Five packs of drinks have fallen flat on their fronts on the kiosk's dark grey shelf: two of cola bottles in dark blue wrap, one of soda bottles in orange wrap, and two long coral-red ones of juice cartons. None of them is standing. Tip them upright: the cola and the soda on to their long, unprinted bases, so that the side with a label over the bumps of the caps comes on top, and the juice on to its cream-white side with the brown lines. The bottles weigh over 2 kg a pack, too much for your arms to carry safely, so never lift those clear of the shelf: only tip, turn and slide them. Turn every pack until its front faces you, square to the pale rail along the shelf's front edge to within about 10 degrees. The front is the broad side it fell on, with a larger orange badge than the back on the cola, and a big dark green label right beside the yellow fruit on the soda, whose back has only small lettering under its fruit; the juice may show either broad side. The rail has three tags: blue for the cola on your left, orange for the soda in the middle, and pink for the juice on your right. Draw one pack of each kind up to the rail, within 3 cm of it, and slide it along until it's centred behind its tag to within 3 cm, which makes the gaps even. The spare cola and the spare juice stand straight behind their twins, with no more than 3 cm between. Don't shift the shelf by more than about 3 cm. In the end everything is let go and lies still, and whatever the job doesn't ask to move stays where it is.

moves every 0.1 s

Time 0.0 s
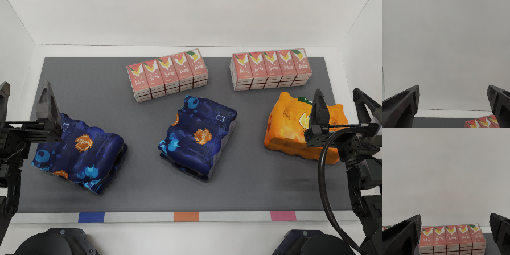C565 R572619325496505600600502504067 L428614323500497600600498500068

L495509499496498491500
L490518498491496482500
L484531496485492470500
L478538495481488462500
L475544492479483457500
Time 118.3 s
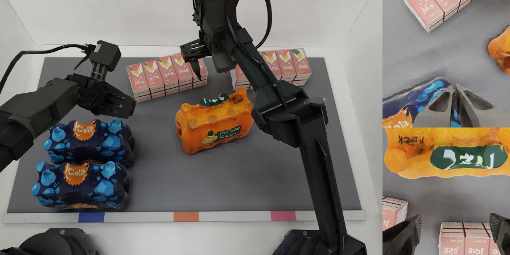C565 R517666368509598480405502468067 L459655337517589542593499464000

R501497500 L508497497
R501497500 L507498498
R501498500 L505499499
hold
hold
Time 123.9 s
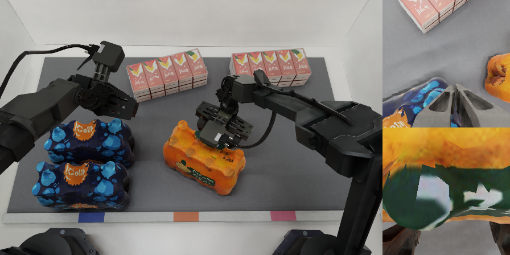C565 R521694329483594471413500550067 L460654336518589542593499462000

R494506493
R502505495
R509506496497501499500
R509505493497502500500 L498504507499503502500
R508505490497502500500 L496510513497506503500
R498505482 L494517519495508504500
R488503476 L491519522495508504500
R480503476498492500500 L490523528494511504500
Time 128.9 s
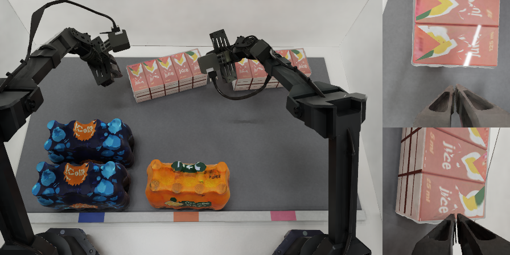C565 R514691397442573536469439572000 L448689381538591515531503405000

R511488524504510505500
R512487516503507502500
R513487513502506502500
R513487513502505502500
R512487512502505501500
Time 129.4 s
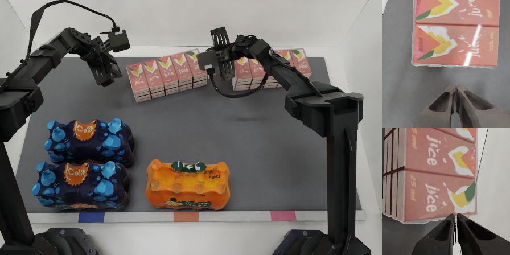C565 R513691400441570541474436573000 L448689381538591515531503405000

R511489510502505501500
R509492507501503501500
R506492505
R502492503
R499493502
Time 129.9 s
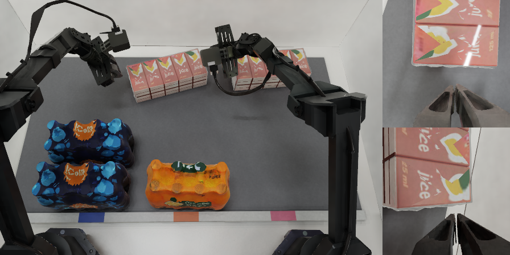C565 R517690403443570543478436573000 L448689381538591515531503405000

R499495501
R499495500
R499497500
R499498500
hold
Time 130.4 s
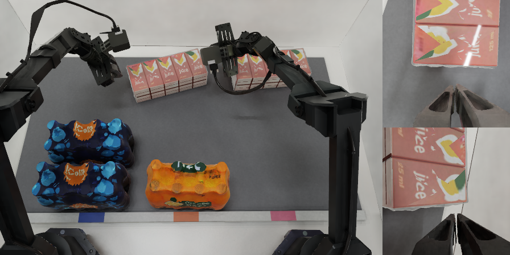C565 R516688403442569544478435573000 L448689381538591515531503405000

hold
L499511500
L497524501
R500514500 L499535500
R499529500 L499546498
R498542499 L505542499
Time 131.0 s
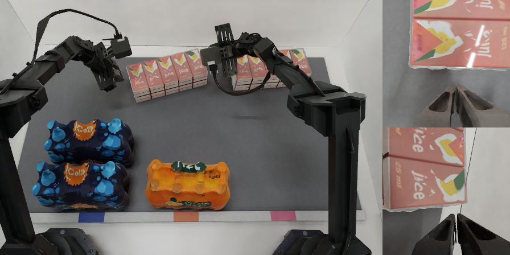C565 R516690404442568545478434572000 L448698382538591517531505405000

R499551498499499499500 L512535501
R500545497 L512525501
R501538497 L513516502
R472526486498495500500 L528509504500503499500
R442518475497490501500 L543506505500506498500
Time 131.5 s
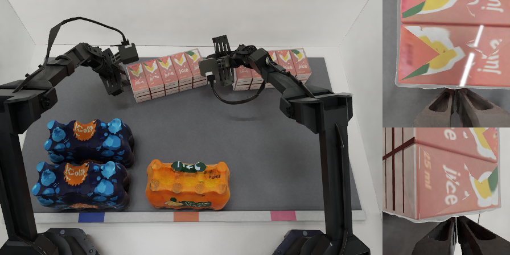C565 R514701404442568545477433571000 L452704383538591516530504405000

R426514466497486501500 L549505503500508498500
R416513460496483501500 L551504501500508498500
R426514450493486500500 L551502491499509497500
R434515440489488498500 L551502481498510497500
R437513435486489497500 L552501478497512497500
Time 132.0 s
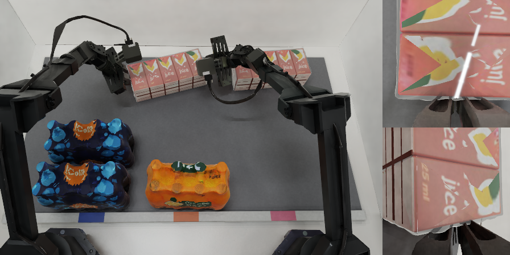C565 R514701402443570543479437575000 L454705383538591515528504404000

R439513436485490496500 L553501475496513497500
R446512435482492495500 L555500472496515497500
R453513433478493494500 L558498470496517497500
R463511432475495494500 L561498465496519497500
R474510433472498494500 L564497463498519497500
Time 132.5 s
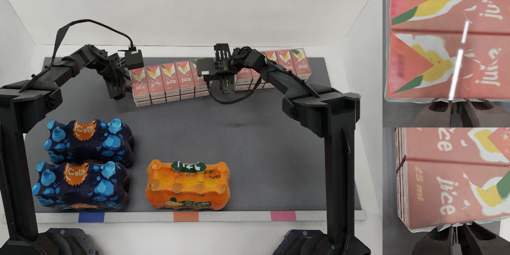C565 R518702390451583528486460591000 L456706377540591507518500402000

R484509434471499495500 L569497462499519497500
R493508438472500496500 L572496462499519497500
R501506444474501497500 L577495462499518497500
R507506449476501498500 L580495461499518497500
R510505455485500500500 L582494463500516497500
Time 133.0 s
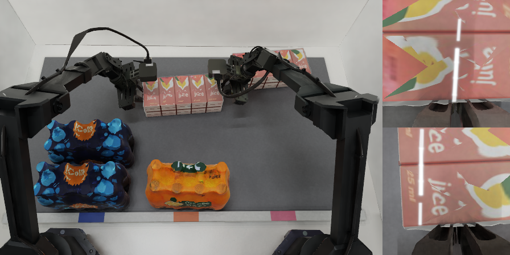C565 R530704373458591503496495600000 L467706368540592500504499400000

R512504459492499501500 L581495463500514497500
R513503466496499501500 L580495465500512497500
R513502470498498502500 L580494465499511497500
R514503474498496502500 L578494467499509497500
R515503477498496502500 L578495467500507497500
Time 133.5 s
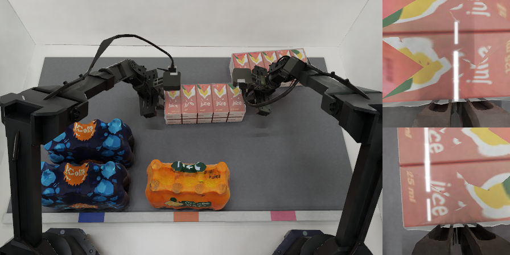C565 R547704365459591502501498600000 L484706361540592498499499400000

R515504480497495502500 L578494468500506497500
R516504482497494502500 L577494468500506497500
R516504484497492502500 L576494469500505497500
R517504486497492502500 L576495471501504497500
R516505489497491502500 L576495473501503497500
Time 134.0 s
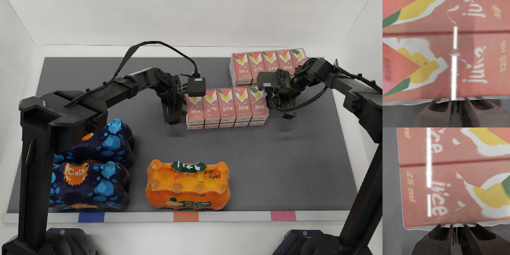C565 R564703362459591500497498600000 L501705356541591500502498400000

R515504492497490503500 L575496474501502497500
R513505495497489503500 L572498476501501497500
R511509495496489503500 L571498477502500497500
R508511496496489503500 L566498478502500498500
R505512496496489503500 L563498480502500497500
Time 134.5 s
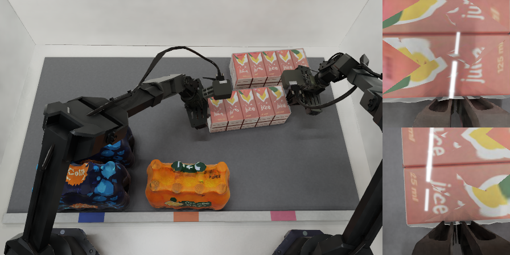C565 R579701364459591498490497599000 L516705354541591503510499401000

R500512497496489503500 L558498481502500497500
R496512496496489503500 L553498483502500497500
R490513496496490503500 L548498485503501498500
R486513495496490504500 L544498486504501498500
R486513495496492503500 L533498488504502498500
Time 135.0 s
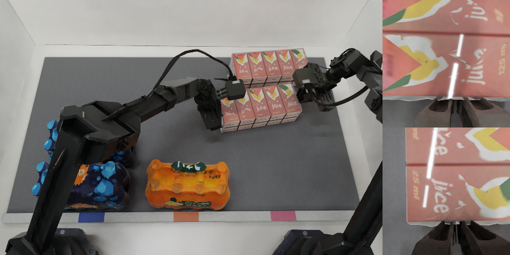C565 R587701366460591496483497598000 L525705354540591508518501402000

R486513494496495503500 L524499490503502498500
R495514494496498502500 L512501494501500499500
R506513496497500501500 L501504496500498500500
R504513495497500501500 L502504495
R503513495 L503502496
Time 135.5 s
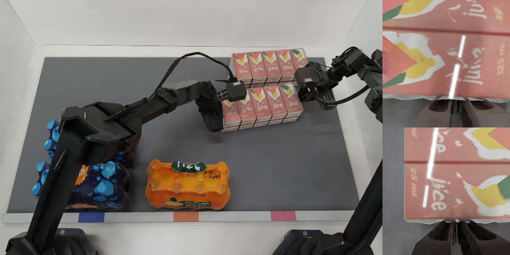C565 R588701367459591495482497598000 L525706353540591510520502402000

R500514493497500501500 L503499498
R500514493497499501500 L503499498
R499514493497499501500 L502499499
R499514493497499501500 L502498499
R500510494 L502499499
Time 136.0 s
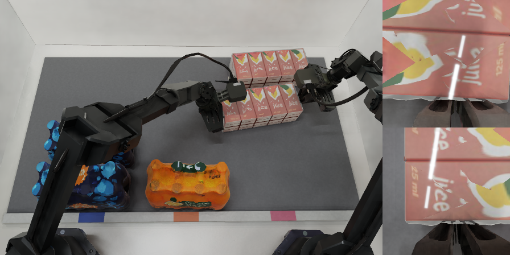C565 R588703366459591494482498598000 L526706353540591510520502402000

R500506496 L503499499
R500504497 L502498500
R499502498
R499502498 L502499499
hold
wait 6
